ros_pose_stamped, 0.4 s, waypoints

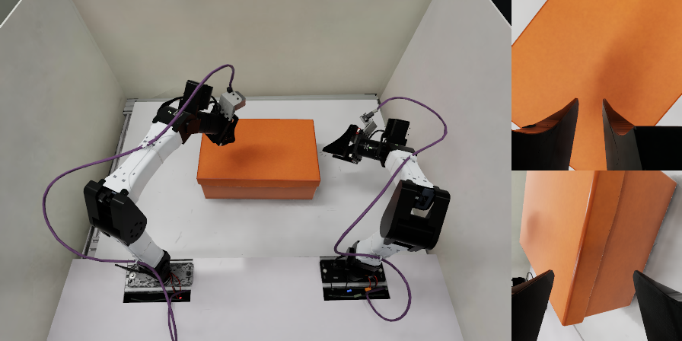R 357 -259 165, 56 74 -37, 24 -58 -78, 84. L 370 76 238, 44 -60 -67, -79 -61 2, 25. Camera -165 4 933, 51 -1 -86, -2 -100 0
right_pose: {position: {x: 0.3567, y: -0.2586, z: 0.1645}, orientation: {x: -0.828, y: 0.031, z: -0.321, w: 0.459}}
right_gripper: {position: 0.0841}
left_pose: {position: {x: 0.3699, y: 0.0764, z: 0.2377}, orientation: {x: 0.822, y: -0.400, z: 0.358, w: 0.189}}
left_gripper: {position: 0.0247}

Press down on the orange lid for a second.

right_pose: {position: {x: 0.3605, y: -0.2583, z: 0.1578}, orientation: {x: -0.836, y: 0.028, z: -0.321, w: 0.444}}
right_gripper: {position: 0.0847}
left_pose: {position: {x: 0.3796, y: 0.0095, z: 0.2255}, orientation: {x: 0.857, y: -0.395, z: 0.299, w: 0.142}}
